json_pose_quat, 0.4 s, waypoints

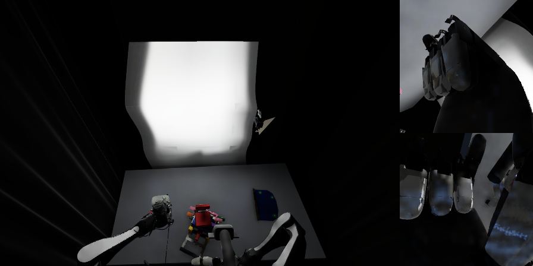R 151 91 77, 45 90 0, 0 0 100, 34, tips 30 105 76, 33 45 81, 25 75 10, 40 75 -2, 55 74 -17. L 373 235 123, -4 -56 -83, 92 30 -25, 83, tips 29 -130 72, 32 -20 77, 16 -73 11, 31 -72 -3, 44 -72 -18. Camera -56 55 1193, 70 -2 -71, -4 -100 -2
{"right": {"position": [0.151, 0.091, 0.077], "rotation": [0.163, 0.160, 0.689, 0.688], "gripper": 0.034, "thumb": [0.030, 0.105, 0.076], "index": [0.033, 0.045, 0.081], "middle": [0.025, 0.075, 0.010], "ring": [0.040, 0.075, -0.002], "little": [0.055, 0.074, -0.017]}, "left": {"position": [0.373, 0.235, 0.123], "rotation": [0.146, 0.533, 0.793, -0.256], "gripper": 0.083, "thumb": [0.029, -0.130, 0.072], "index": [0.032, -0.020, 0.077], "middle": [0.016, -0.073, 0.011], "ring": [0.031, -0.072, -0.003], "little": [0.044, -0.072, -0.018]}}

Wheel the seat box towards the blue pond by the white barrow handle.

{"right": {"rotation": [0.164, 0.159, 0.689, 0.688], "gripper": 0.032, "thumb": [0.030, 0.106, 0.076]}, "left": {"position": [0.375, 0.237, 0.115], "rotation": [0.136, 0.526, 0.802, -0.249], "gripper": 0.089, "index": [0.032, -0.021, 0.077], "ring": [0.030, -0.072, -0.004]}}
